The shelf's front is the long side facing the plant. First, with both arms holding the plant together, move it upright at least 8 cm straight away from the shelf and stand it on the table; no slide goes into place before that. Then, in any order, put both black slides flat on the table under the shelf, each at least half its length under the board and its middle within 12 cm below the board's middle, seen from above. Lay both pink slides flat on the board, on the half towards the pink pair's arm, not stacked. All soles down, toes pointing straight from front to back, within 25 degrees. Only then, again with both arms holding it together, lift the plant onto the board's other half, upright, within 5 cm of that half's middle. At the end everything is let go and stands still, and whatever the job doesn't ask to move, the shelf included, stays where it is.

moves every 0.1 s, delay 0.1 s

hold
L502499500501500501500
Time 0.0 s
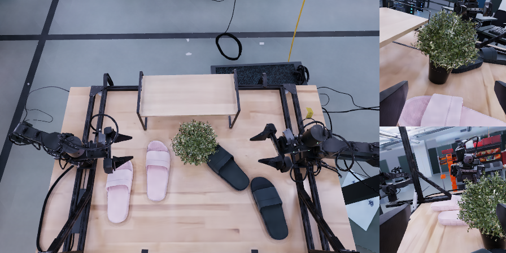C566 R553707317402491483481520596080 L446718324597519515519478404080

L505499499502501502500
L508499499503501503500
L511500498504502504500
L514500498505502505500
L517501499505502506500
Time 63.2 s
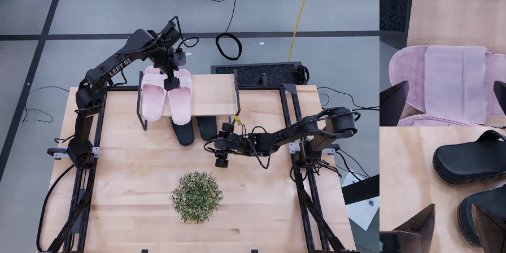C566 R517747339428561533519472594045 L489708390541591503511499401079

R500500499500500500534
R500500500499500500519
R500500500500500500506
hold
hold
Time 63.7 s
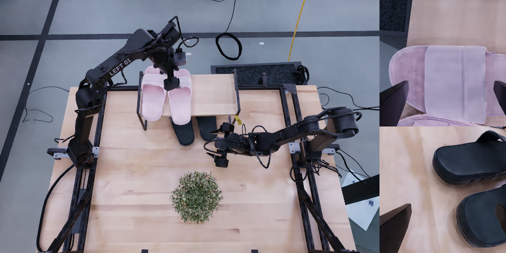C566 R517747339428561533519472594079 L489708390541591503511499401079

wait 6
L502500498
L506499489501500499500
L512499478503501499500
L518499466504502499500
L520499456504502498500
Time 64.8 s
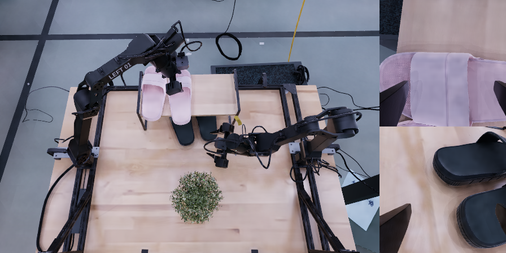C566 R517747339428561533519472594079 L493707383542591506509502400079

L521499445505502497500
L519499436505502496500
L516500430505503494500
L510500425504503492500
L504500421503503490500
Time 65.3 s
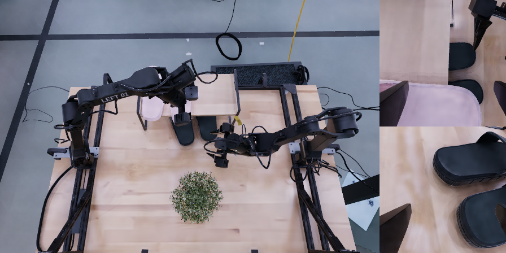C566 R517747339428561533519472594079 L501706354548587511505510401079

L496501420502503489500
L489503422500503489500
L482504426499503488500
L477504432497503488500
L473505439496503488500
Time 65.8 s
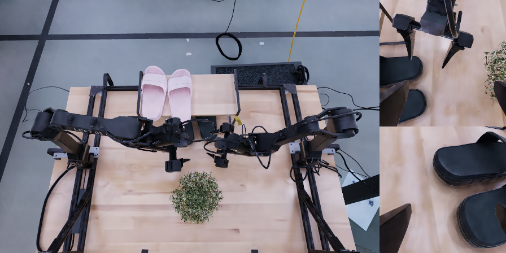C566 R517747339428561533519472594079 L496707312567574509501512401079

L471506447494503489500
L471506455494502490500
L473506464494502492500
L476505473495502494500
L483504482496502495500
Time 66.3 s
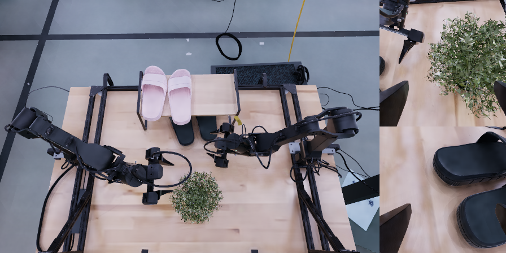C566 R517747339428561533519472594079 L483709290578562500498503400079

L490502489497501497500
L496502496
hold
hold
hold
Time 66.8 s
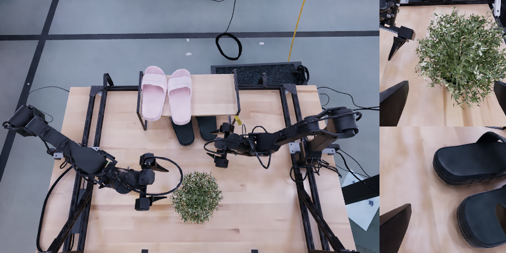C566 R517747339428561533519472594079 L480710288580560498497500400079

hold
L502507497500498500500
L506524487500493499500
L508545478500488497500
L504558473500485494500
L496559475500485492500
L490550480500487492500
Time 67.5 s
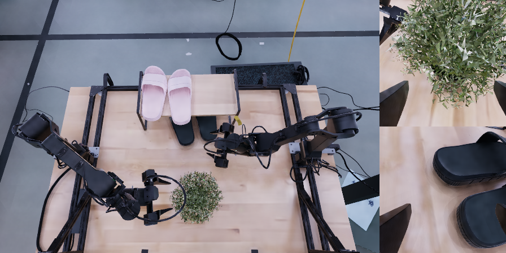C566 R517747339428561533519472594079 L482731278583553514515501401079

L491532490500492494500
L495513496500497497500
L499503499
hold
hold
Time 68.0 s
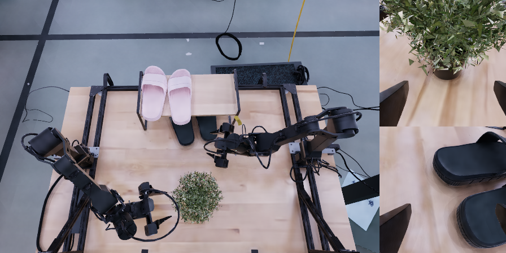C566 R517747339428561533519472594079 L480739275585549520522500403079

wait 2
R499498488498497502500
R499493458494489506500
R504487422489481510500
R514484398485475511500
R525484396483473510500
R530486413484476507500
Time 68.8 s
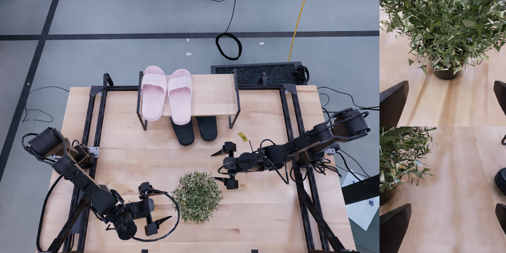C566 R522742302415552496490491599079 L480739275585549520523500403079

R524491445489484504500
R511496478496493501500
R503498496
hold
hold
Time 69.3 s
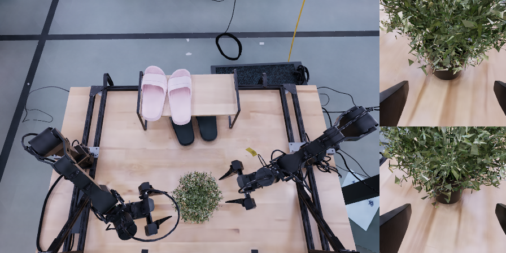C566 R528739288415549479477501597079 L480739275585549520523500403079

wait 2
R494502499 L505502502
R488504498 L509505503
R486505497 L512506504
R488505498 L511505502
R488505498 L511505502
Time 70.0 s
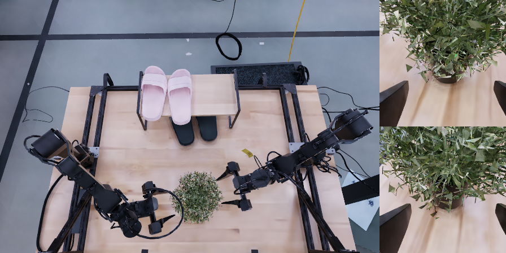C566 R523741287415548480477501597079 L484741277585549520523500403079

R487504497 L511505502
R487505497 L512504502
R489506497 L511504502
R493503498 L507502501
R494503499 L505503501
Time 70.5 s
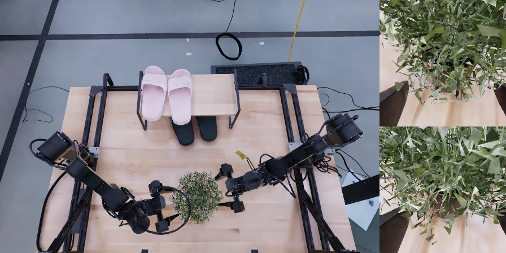C566 R518743286415548480477501597079 L489743278585549520523500403079

R493503499 L506503501
R492503498 L508503501
R492503498 L508502501
R493504498 L506502501
R494503498 L506502501
